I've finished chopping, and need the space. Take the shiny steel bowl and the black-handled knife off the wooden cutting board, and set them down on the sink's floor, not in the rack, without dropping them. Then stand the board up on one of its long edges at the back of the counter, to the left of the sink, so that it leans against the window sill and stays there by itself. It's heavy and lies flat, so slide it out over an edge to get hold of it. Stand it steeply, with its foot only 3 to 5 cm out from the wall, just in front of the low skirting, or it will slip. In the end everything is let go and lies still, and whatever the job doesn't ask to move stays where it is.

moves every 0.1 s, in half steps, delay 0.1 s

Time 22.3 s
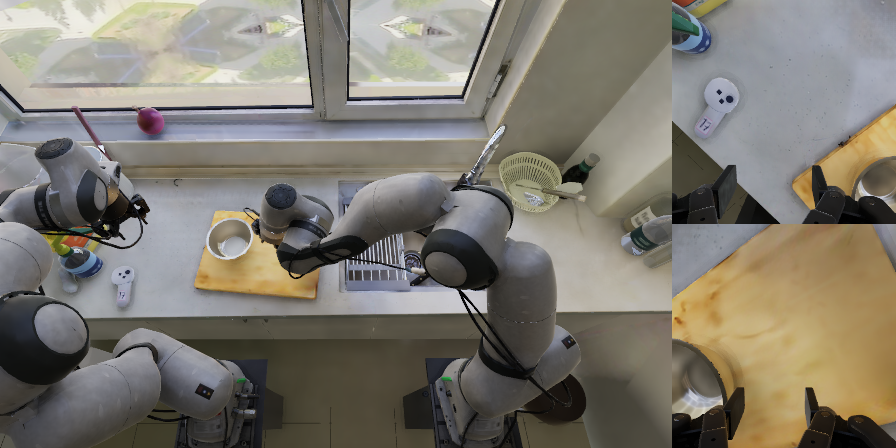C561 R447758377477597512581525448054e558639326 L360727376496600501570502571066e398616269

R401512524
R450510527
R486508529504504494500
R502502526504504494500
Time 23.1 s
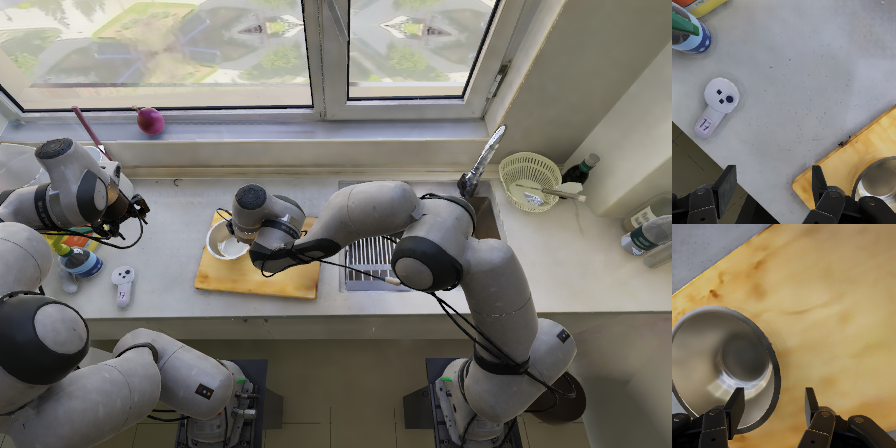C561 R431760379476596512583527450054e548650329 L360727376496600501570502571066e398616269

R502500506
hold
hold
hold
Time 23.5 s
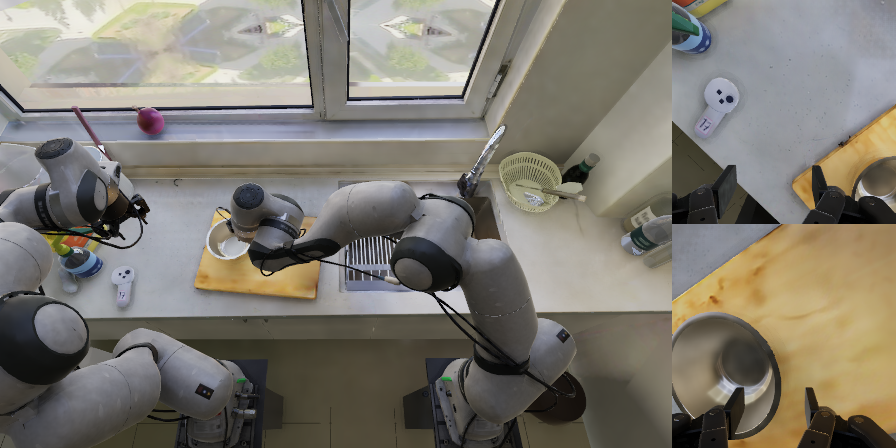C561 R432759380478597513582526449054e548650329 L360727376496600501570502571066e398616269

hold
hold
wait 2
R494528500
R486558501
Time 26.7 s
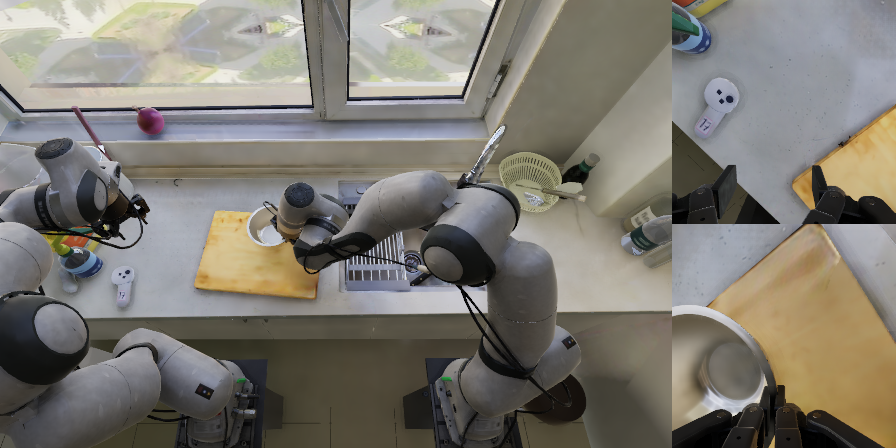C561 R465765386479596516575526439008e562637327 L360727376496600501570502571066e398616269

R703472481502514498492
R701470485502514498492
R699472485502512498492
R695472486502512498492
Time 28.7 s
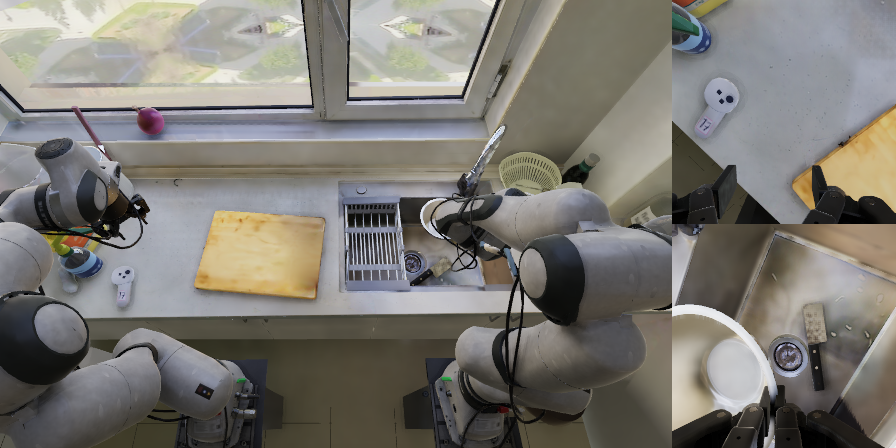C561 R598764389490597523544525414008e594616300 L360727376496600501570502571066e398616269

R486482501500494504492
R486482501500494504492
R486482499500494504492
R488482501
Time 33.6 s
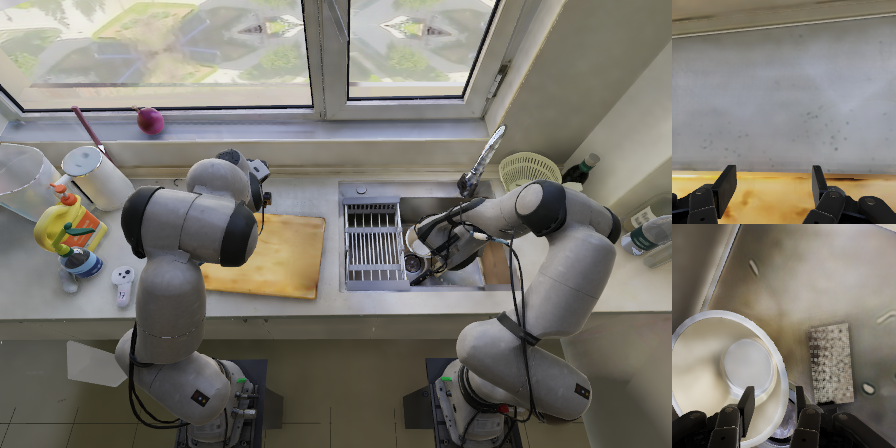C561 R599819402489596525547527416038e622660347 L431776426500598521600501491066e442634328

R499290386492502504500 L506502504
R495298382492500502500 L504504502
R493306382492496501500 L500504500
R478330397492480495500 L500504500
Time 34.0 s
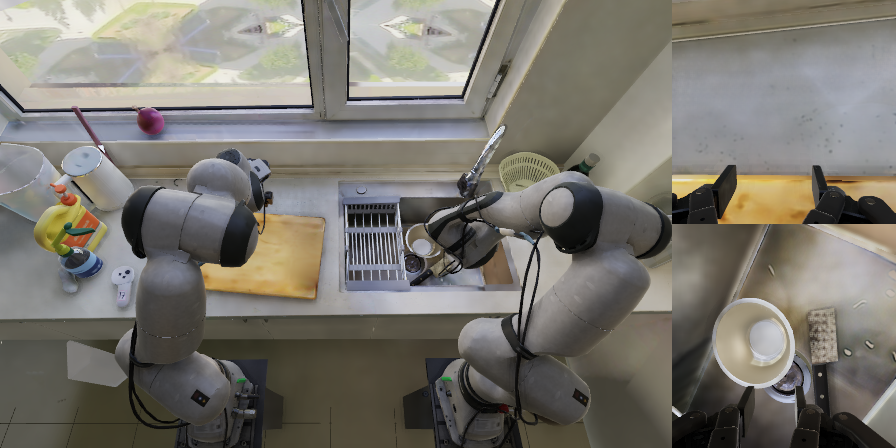C561 R598790394486596526548529417038e616634329 L432775427501598521600501490066e442634328

R466354412493466490500e321384303 L500504500
R454402433495452484500
R439438458497440482500
R424466469499434484500
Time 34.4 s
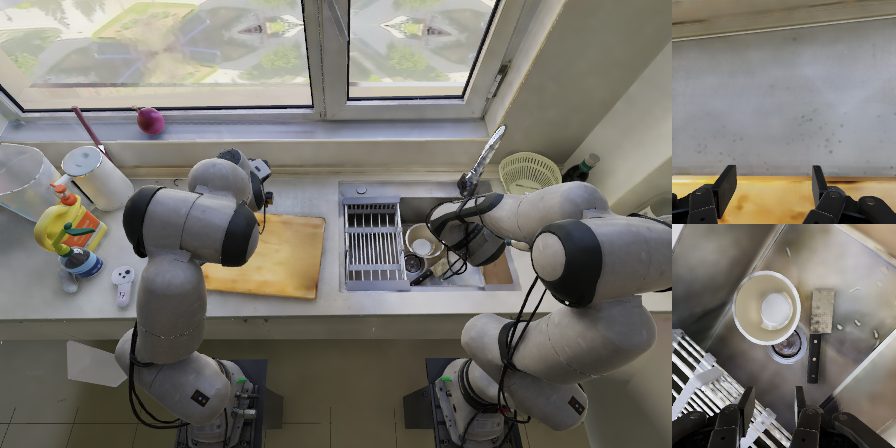C561 R590771385484596522563527427038e600618306 L432776427501598521600501490066e442635329

R416484471497430486500
R410494474497424486500
R406496476497422486500
R402496478497420488507
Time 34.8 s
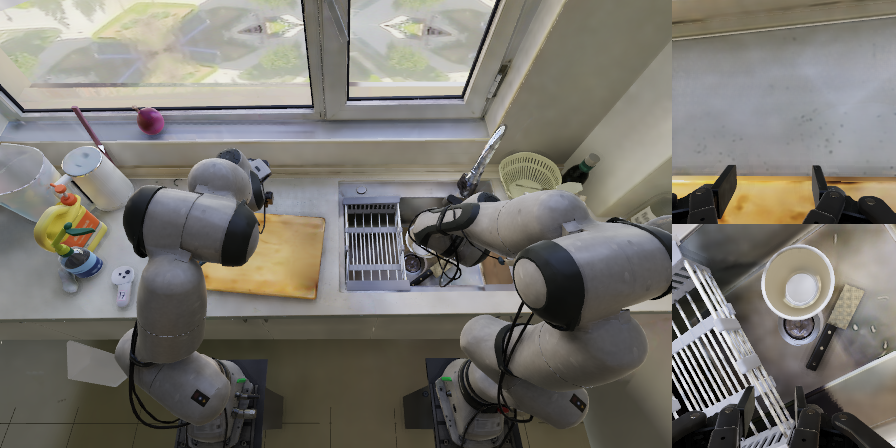C561 R576768382484597516587521456038e592616300 L433776427502598521600501490066e442635329

R401494482497420488507
R399494486497420488508
R397494488497420490500
R395496491497422490505
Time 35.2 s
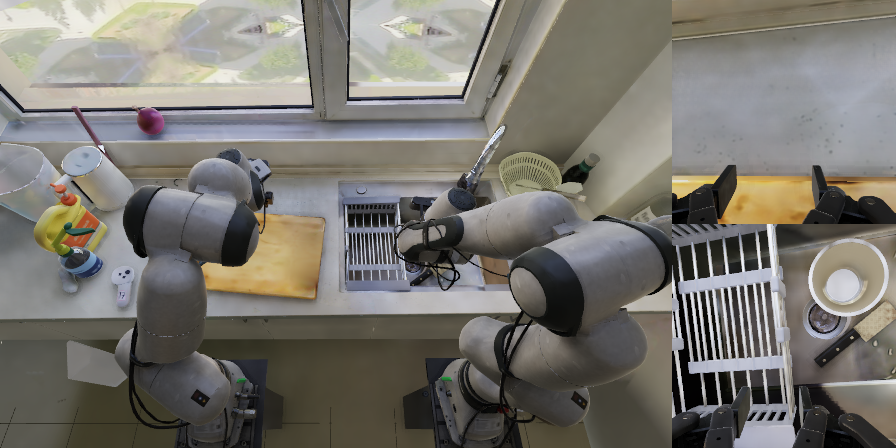C561 R561767380487599511599514496046e590616300 L433776427502598521600501490066e442635329

R393496491496424492500
R391496493496424492505
R391496493496424492500
R393496495496424492506
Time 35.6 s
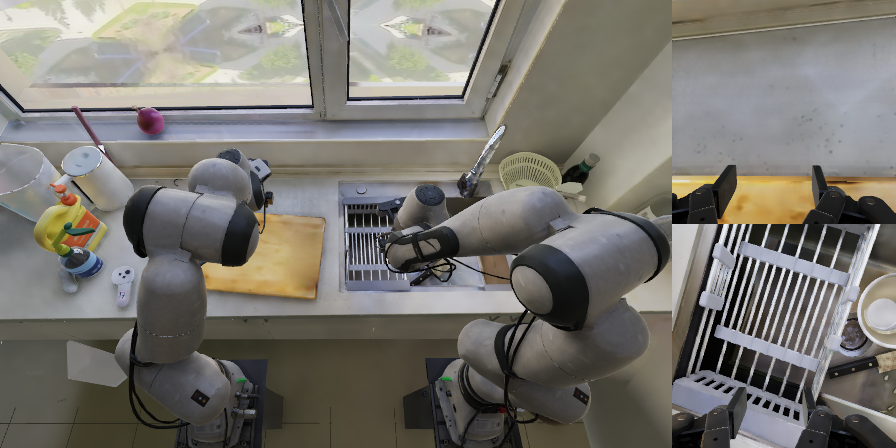C561 R545766378490599506593507537052e590617304 L433776427502598521600501490066e442635329

R394498497495424490500
R396498499493424490506
R396498499493424490500
R402500500493428490505e492532567
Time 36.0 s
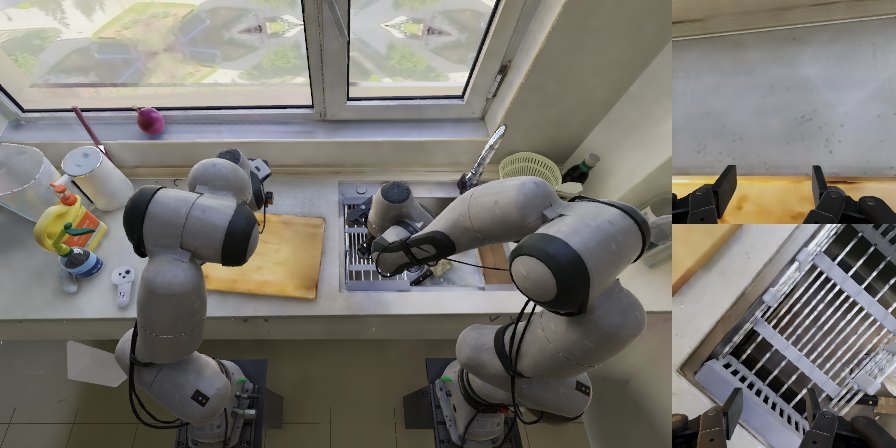C561 R529765376495600504571501570058e590619310 L433776427502598521600501490066e442635329

R408500502494432492500e488534565
R422502503496442492500
R434502504496450492500
R460502507496468496500
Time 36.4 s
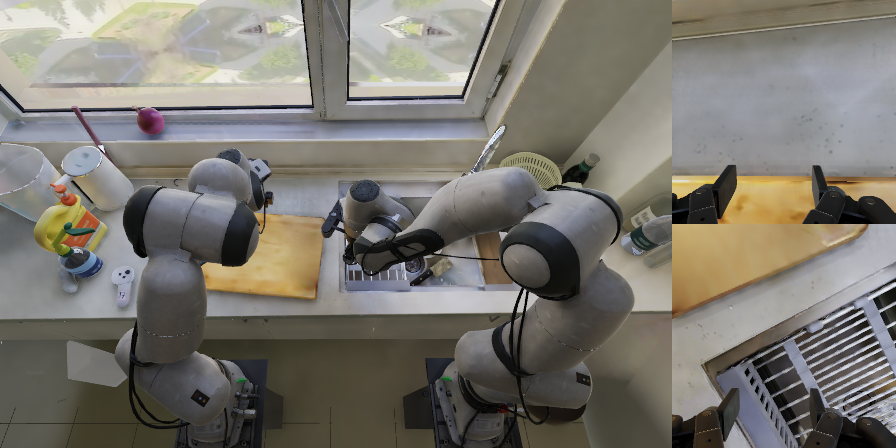C561 R516764374499600502544499590062e588623317 L433776427502598521600501490066e442635329

R479504509496482498500
R495504510496492498500
R501502510
R499500508
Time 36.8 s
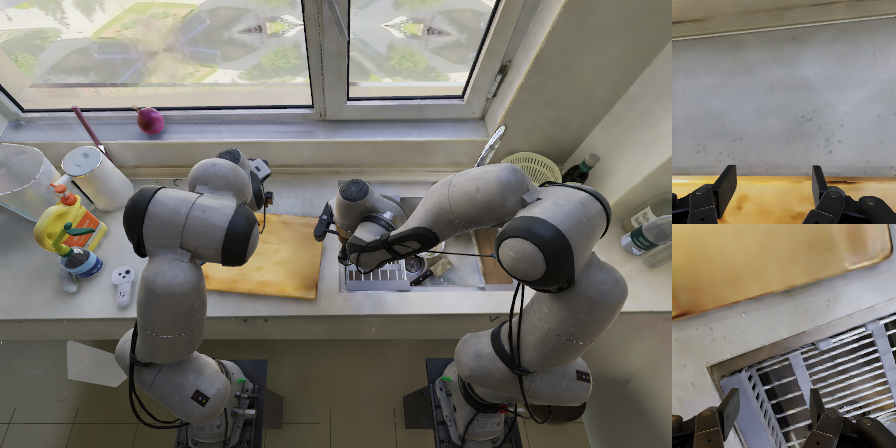C561 R512765375500600501535499594062e587624320 L433776427502598521600501490066e442635329

R499500508
R498500506
hold
hold
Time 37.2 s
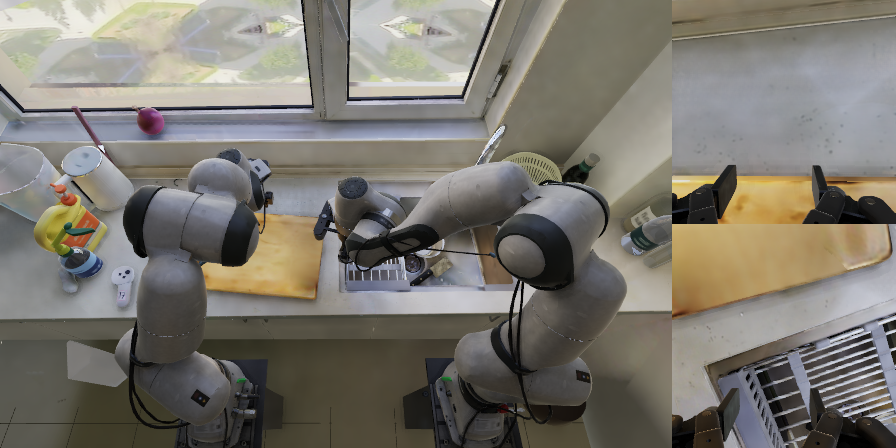C561 R512765375500600500534500594062e587625321 L432776427502598521600501490066e442635329

hold
hold
hold
hold
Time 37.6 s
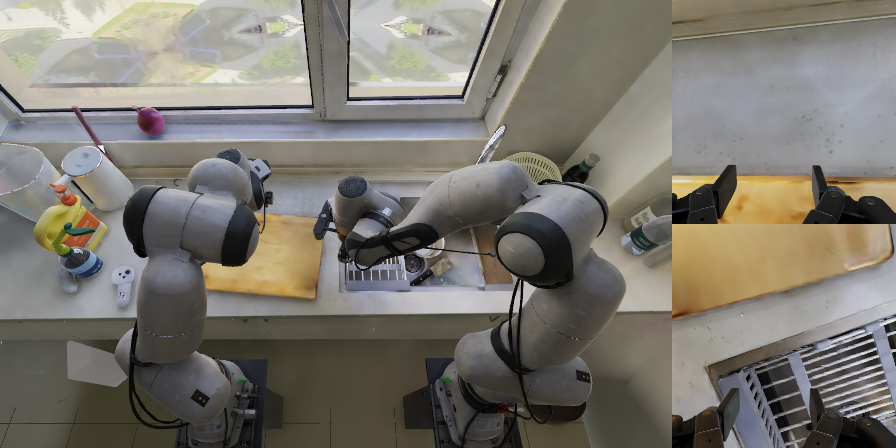C561 R512765376500600500534500594062e588625322 L432776427502598521600501490066e442635329

L496528504
L493554512
L493570516
L493578522
L496560526
L498542526
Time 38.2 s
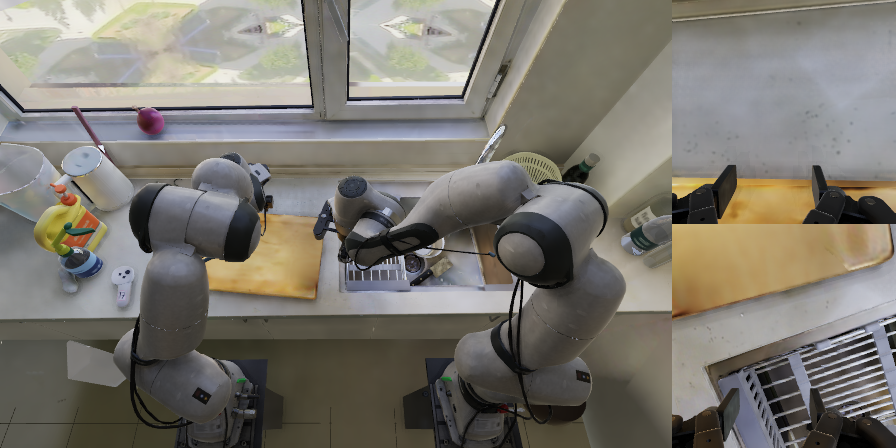C561 R512765376500600500534500594062e588625322 L432783426502598518600499492066e442638333

L500524524506502502500
L501514522506502502500
L498510498
L494510474
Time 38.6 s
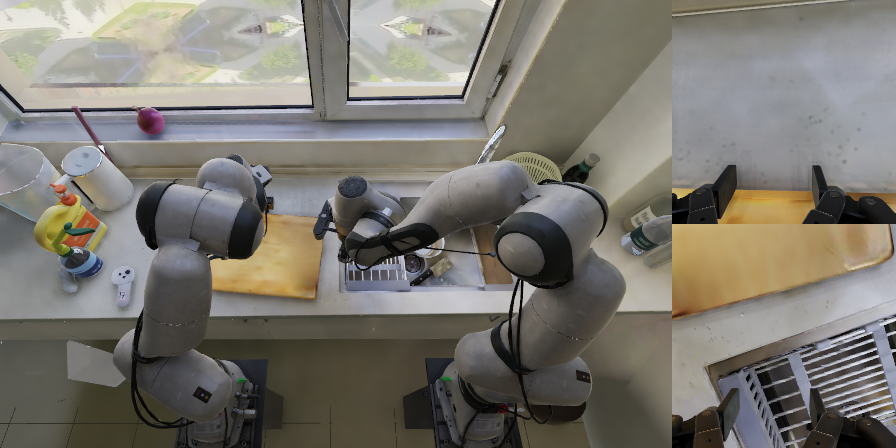C561 R512765376500600500534500594062e588625322 L432786428502598518600500492066e442641335

L491510452502500500500
L488508437498498500500
L489500423496498500500
L488500405494496500500
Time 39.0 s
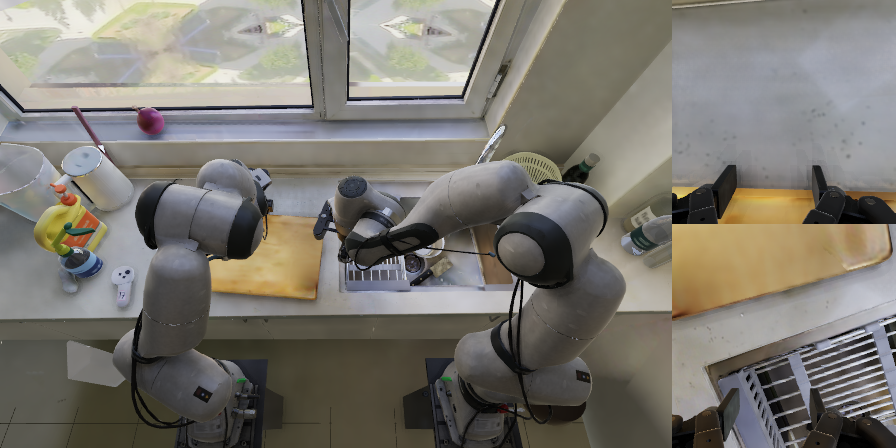C561 R512765376500600500534500594062e588625322 L431787425501598520600500493066e442640335

L487500393494496500500
L489500386494496500500
L491500382496496500500
L492500380498496500500
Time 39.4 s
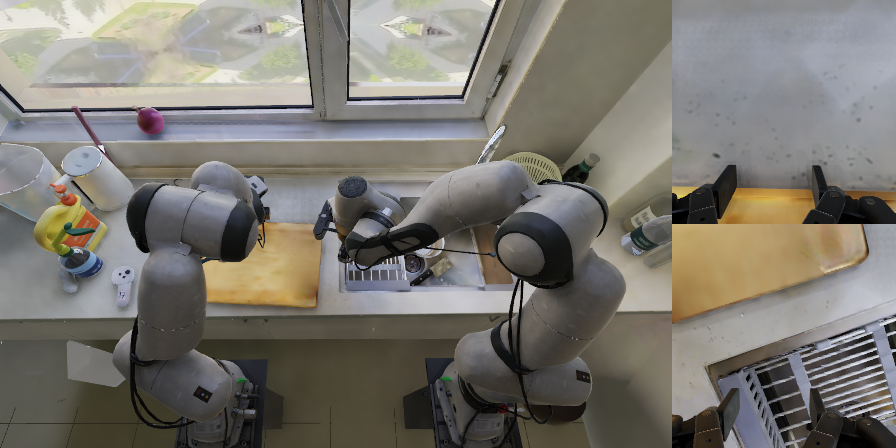C561 R512765376500600500534500594062e588625322 L428787416501598518600500496066e441637332

L492500380498496500500
L490500380
L489498384496498500500
L487496389496498500500
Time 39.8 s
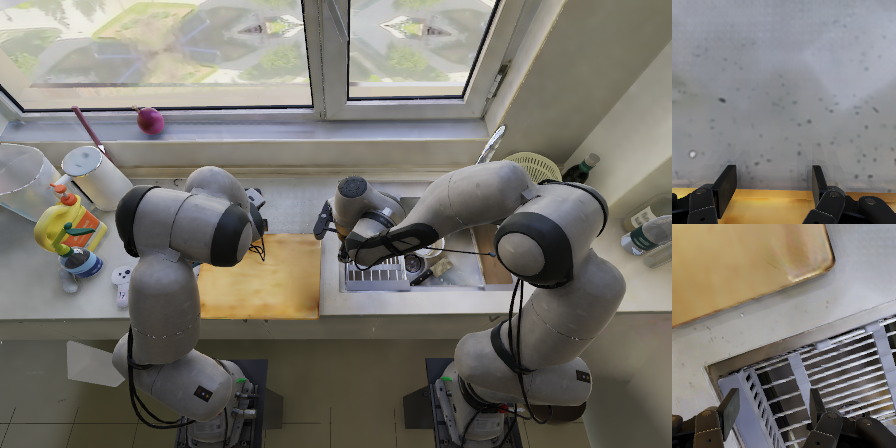C561 R512765376500600500534500594062e587625322 L427788404500598518600500500066e439633328

L488496411
L492496432
L495498452
L496498464
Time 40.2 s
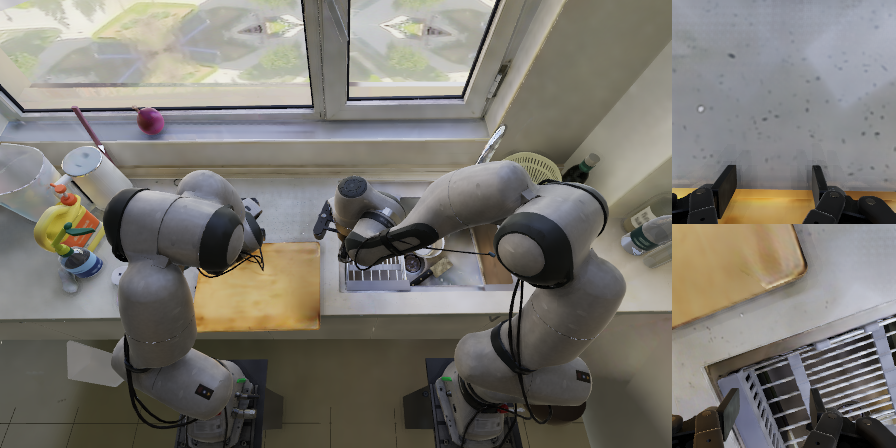C561 R512765376500600500534500594062e587625322 L426787396500598518600500503066e437630325

R484502473518494501500 L498448470500496498500
R471506446536488500500 L498402474500490496500
R471504446532490500500 L505402478500488496500
R470500440534492502500 L519388483497478490500
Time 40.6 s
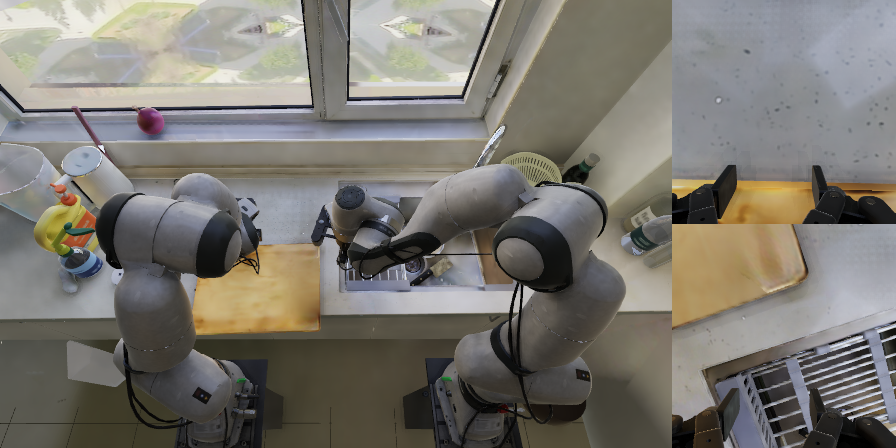C561 R510766373501600508529492595062e586624319 L424782393498598518600501504066e436626319

R473494452536492502500 L523384487495470488500
R469496450542490503500 L524382495493458486500
R462500436544490505500 L526384496493448484500
R453502421551486507500 L528384498491438483500
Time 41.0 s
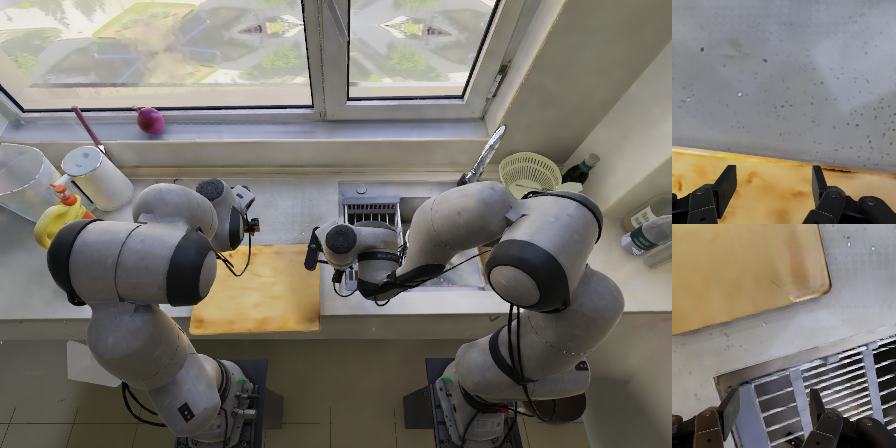C561 R506766365501596527522473594062e579621312 L425766392498599516598499518066e429618304

R446502411555484507500 L524384502491430483500
R444502403561482506500 L523372513491424485500
R438500400565482506500 L515362521489418487500e425494429
R433500398565480508500 L509358523489416489495e448498437
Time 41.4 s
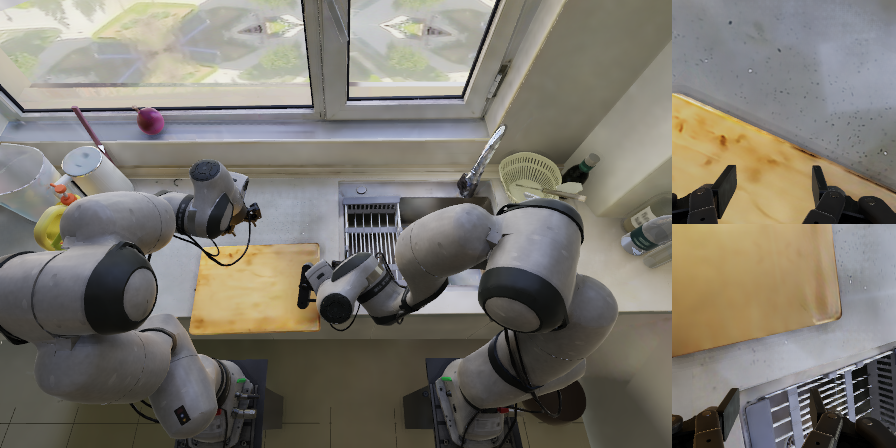C561 R499767352496584555512446583062e572621305 L431751390503600509587493549066e413615292

R431506392563480508500 L506358526489418491495
R431518390559480506500 L504362524488418493495
R433532388556480504500 L507366524488418493500
R433544388552480503500e337610514 L509368523487418491500
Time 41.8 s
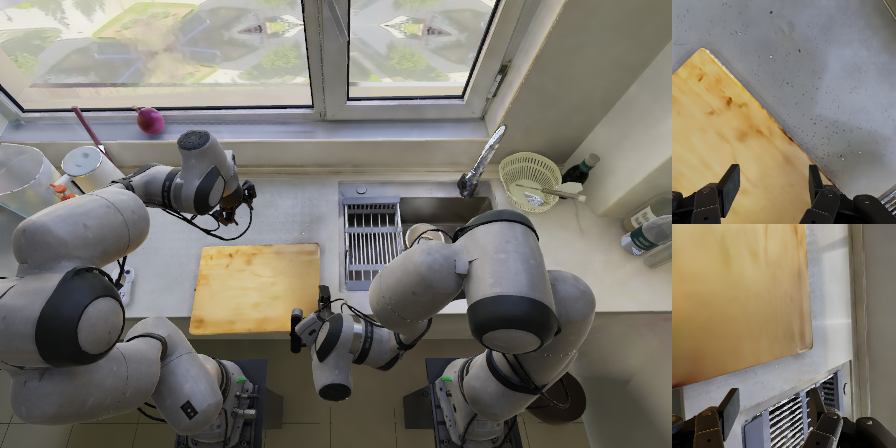C561 R490762338487556582505418557062e560624301 L434733391507600504560492579061e406614283

R433554388552480501500e325632497 L509370523487420491500
R435576396546484499500 L507376522488424493500
R438594404542486497500 L505382522488426493500
R447626423528492496500 L503400522488438495500
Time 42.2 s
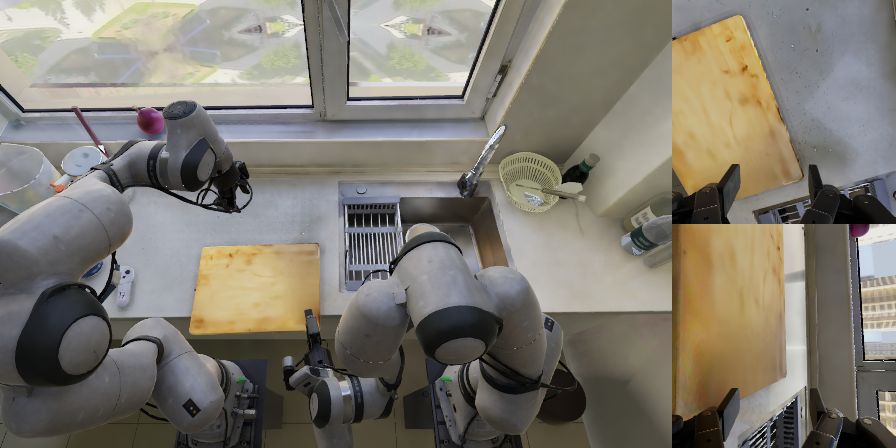C561 R480762322474529592501405530062e541637298 L437715392512599501526495596061e403615279

R456650443516498497500 L501418520490448497500
R478632475502504496500 L495446518492464501495
R496602498494508496500 L493468516496478502495
R504568508492508497500 L491482517496486504500
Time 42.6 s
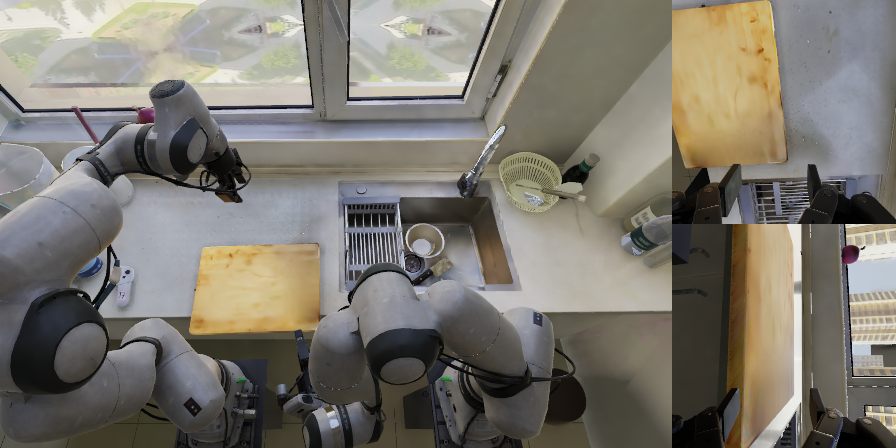C561 R474775314471520594500402521062e525654294 L438705393516599500505499600057e403615277

R504544506494506498500 L491488515498490504500e519496511
R504536498494504498500 L491488517498490504500
R508538494494502498500 L489488517498492504500
R509538491494502496500 L491492517498494504500
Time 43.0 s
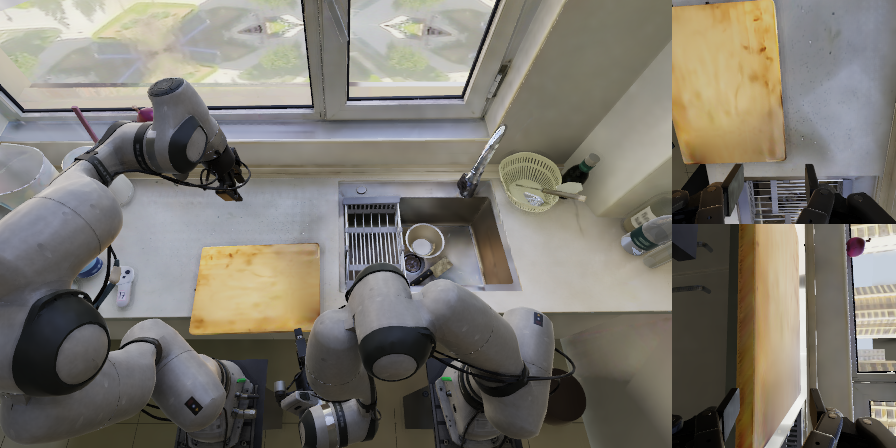C561 R473777315473520594501402522062e524658295 L438704393516599500502499600055e404615277

R509538491494502496500 L493494514498496504500
R509536491494502496500 L497498510
R506530494494502498500 L498500506
R502520496
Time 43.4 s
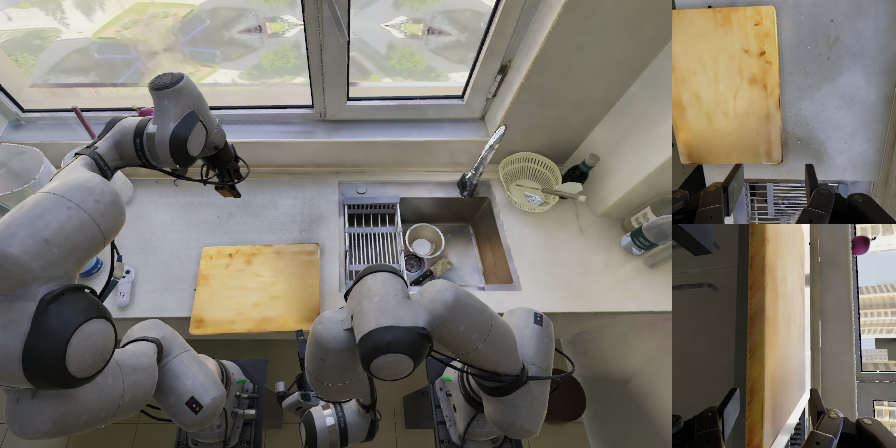C561 R474780315474522594500403523062e523659296 L437703395514599500500500600055e405614278

R500510498
hold
L500498496
R500496502 L502498496
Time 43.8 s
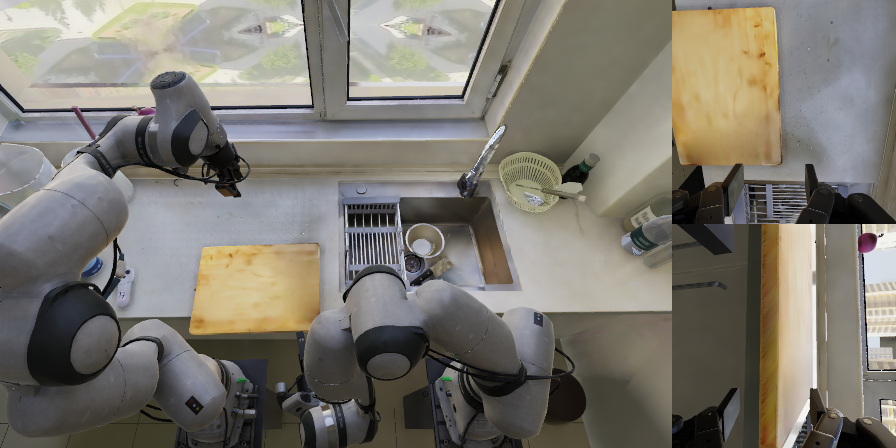C561 R474783314474524594500403525062e522661296 L437703395514599500500500600055e406614279

R500496502 L502498496
R500496502 L502498496
R500496502 L502498496
R500496502
R500496502
R500496502
R500496502
R500496500
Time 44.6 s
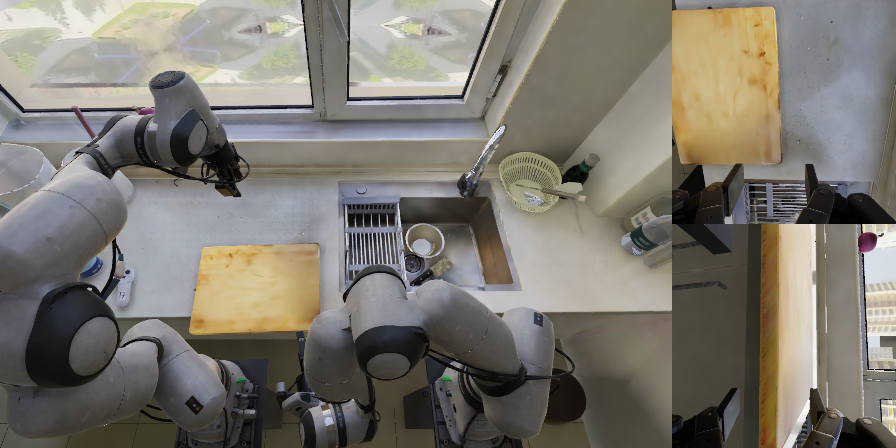C561 R474783314475524594500403524062e523661296 L437703395514599500500500600055e406614279

R500496500 L500504498
R500496500 L500504498
R500496500 L500504498
hold
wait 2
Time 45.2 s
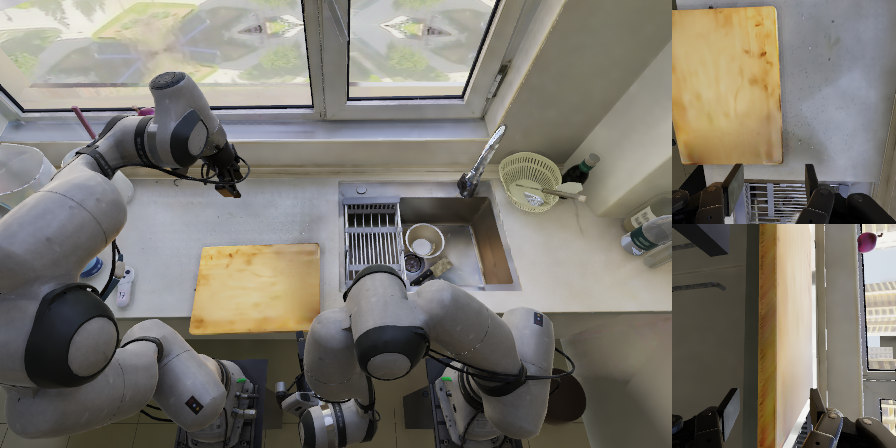C561 R474782314474524594500403525062e523660296 L437703395514599499500501600055e406614279

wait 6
R500508538500496500500
R501516576500490500500
R490520593500492500500
R484522593
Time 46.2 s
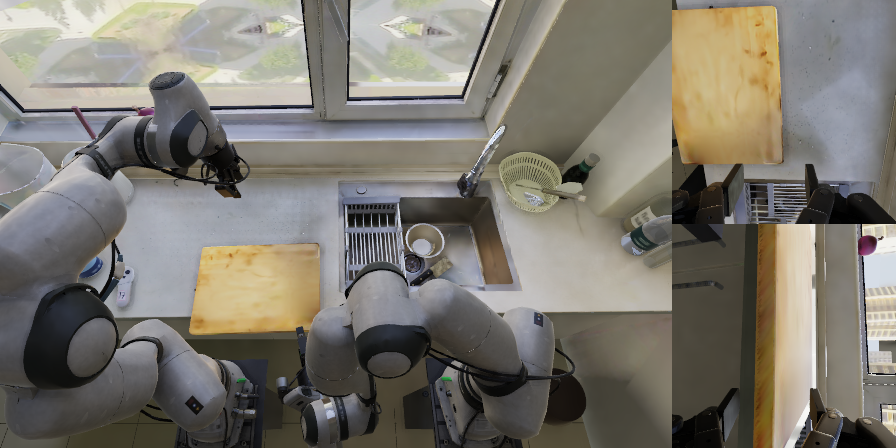C561 R474783320472523593499403524062e523660297 L437703395514599499500501600055e405614279

R480514567
R479508543
R483500509500498500460
R487492487500498500460
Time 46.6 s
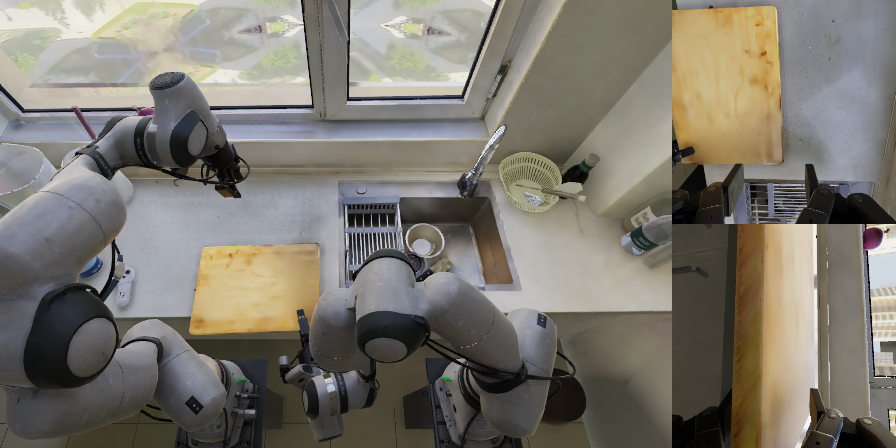C561 R474785332472524593500403525061e525659303 L437703395514599499500501600055e405614279

R489494481500498498460
R489490485504498500460
R488430497506500500461
R486378507506500500464
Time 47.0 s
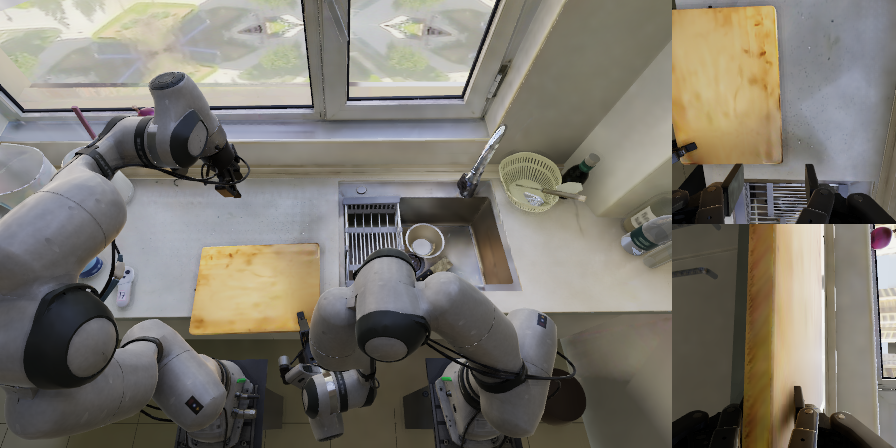C561 R473787331472527592499404528035e526659303 L437703395514599500500500600055e405614279

R487330521494500500464
R486282535488498501464e655302474
R487246553474496502463e711266451
R500500500500500500462
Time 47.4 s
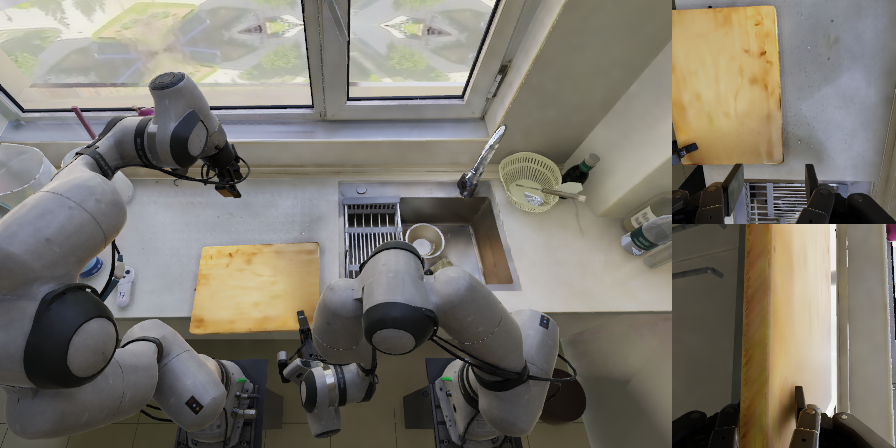C561 R474787331474534590498406535038e528655305 L437703395514599500500500600055e405614279

R500500500500500500462
hold
hold
hold
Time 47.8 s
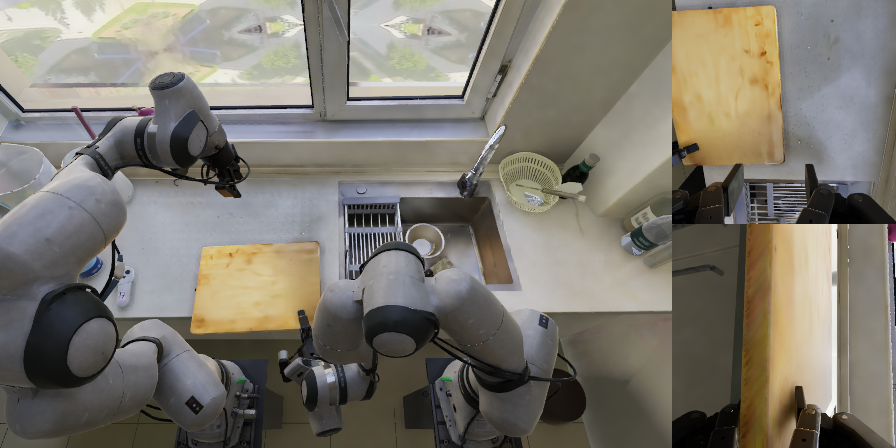C561 R474787332473534590497406535038e528654304 L437703395514599500500500600055e405614279

hold
hold
R498498496502500502516
R496498494504500502516
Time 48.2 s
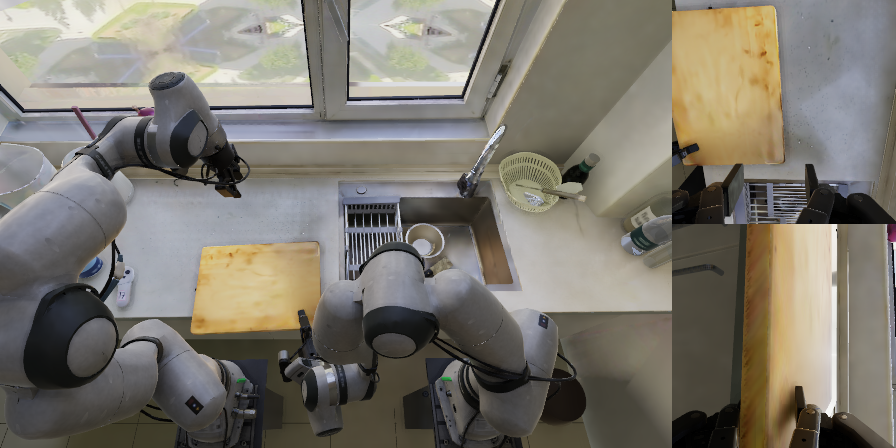C561 R474787332473534590497406535038e528655304 L437703395514599500500500600055e405614279

R493494488510498503516
R493492484514498503511
R495496488514498503500
R497500488516500503500
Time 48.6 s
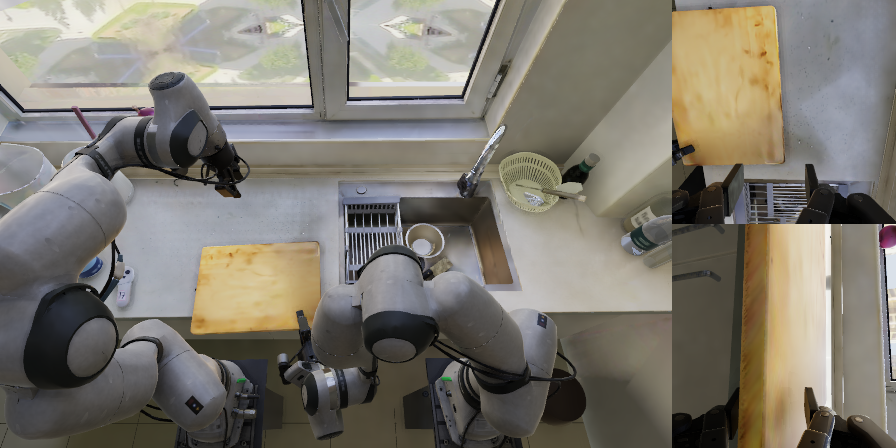C561 R473786330471531591498405532054e527655302 L437703395514599500500500600055e405614279

R499504490518500503500
R500510494514500501500
R500514498510502501500
R502516502506504500500
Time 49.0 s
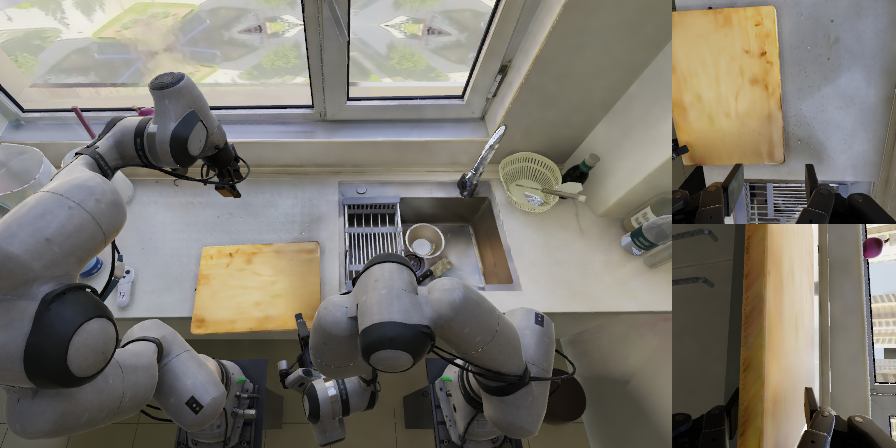C561 R472784328469525592499403526054e525656299 L437703395514599500500500600055e405614279

R502514506
R502512506
R502512506
R502512504
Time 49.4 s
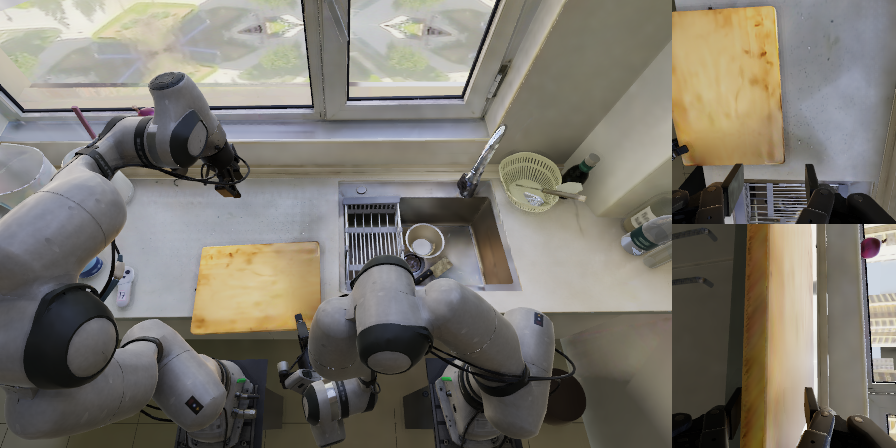C561 R472784328470524592499403524054e525658298 L437703395514599500500500600055e405614279

R502510502
R502506500
hold
hold
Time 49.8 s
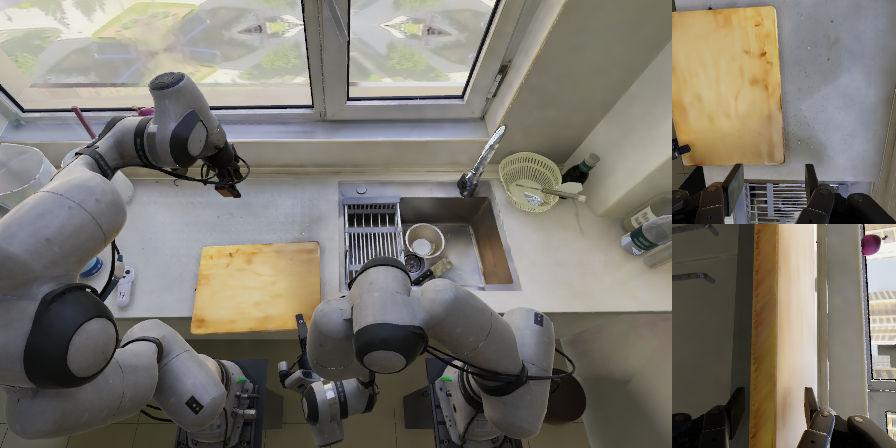C561 R473786328471523593499403523054e524660299 L437703395514599500500500600055e405614279

hold
hold
hold
hold
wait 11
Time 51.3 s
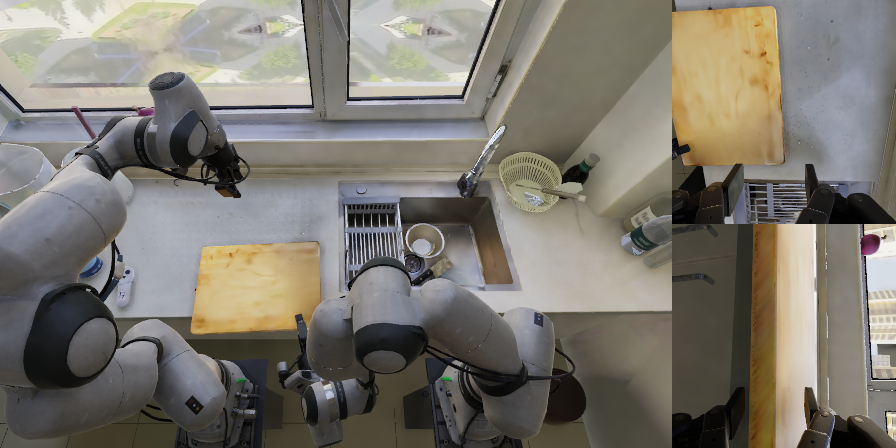C561 R473786328471522593499403523054e524660299 L437703395514599500500500600055e405614279

hold
hold
hold
hold
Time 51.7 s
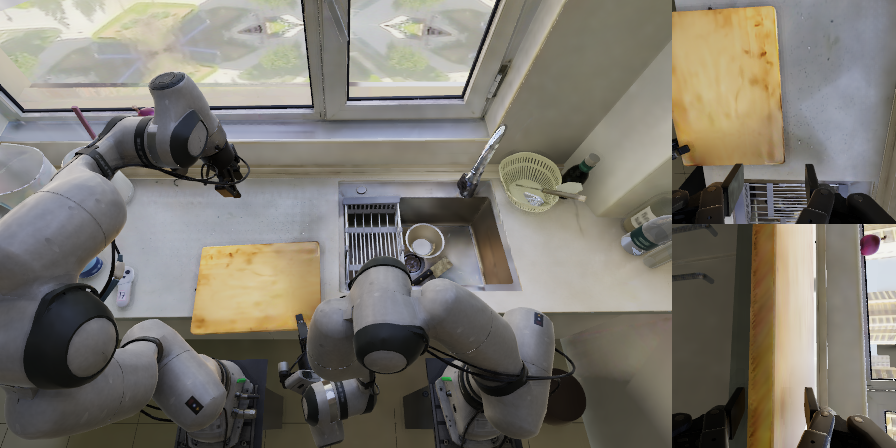C561 R473786328471522593499403523054e524660299 L437703395514599500500500600055e405614279

hold
R498498502498500500460
R498496502498500500460
R498494500498500500460
R500494500500498500460
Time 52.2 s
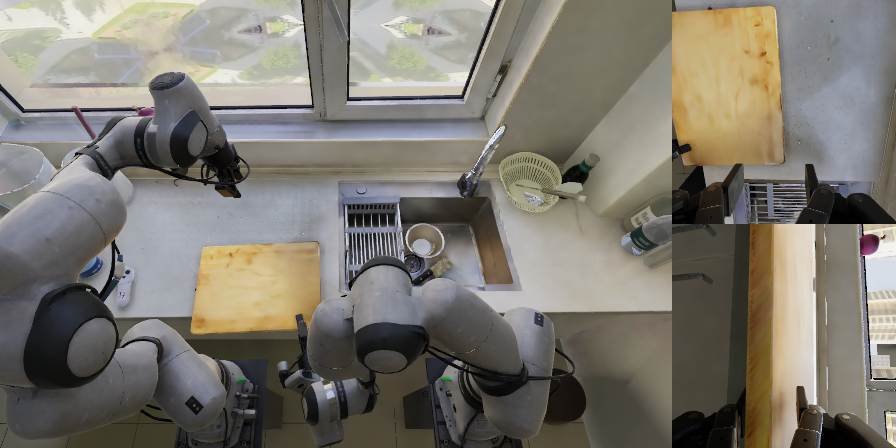C561 R473786328471523593499403524035e524659299 L437703395514599500500500600055e405614279

R498482502502498500469
R498472502502498500472
R498442506500498500472
R499414508500498500472
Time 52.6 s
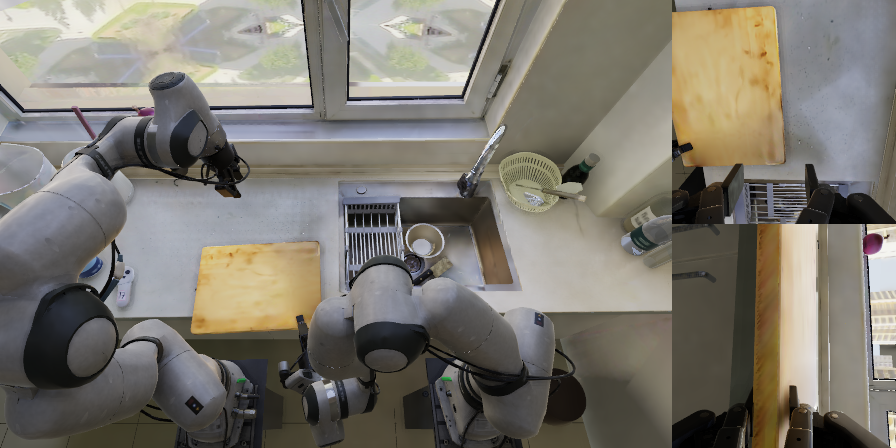C561 R473786328471524593498403524028e525658299 L437703395514599500500500600055e405614279

R499382518494498500490
R498360526490496503473
R497344544474496502474
R496332558462498502475
